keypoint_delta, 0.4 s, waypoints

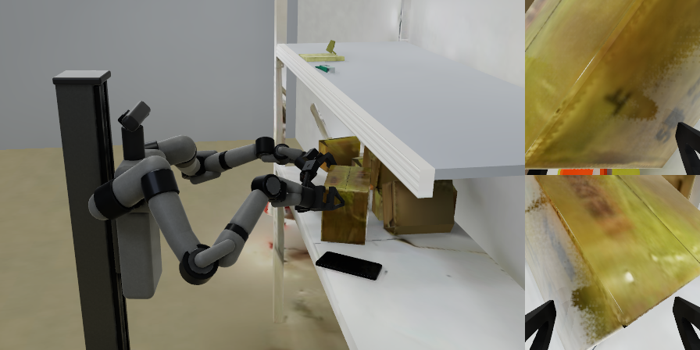R 195 695 1660, 73 42 53, 67 -34 -65, 90. L 220 706 1852, 73 47 -50, -68 56 -47, 89. Base. Camera 814, 0 34 94, 100 0 0

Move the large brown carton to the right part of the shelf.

R508497505503495500497501504 L500492488497502498503498502 B500500500
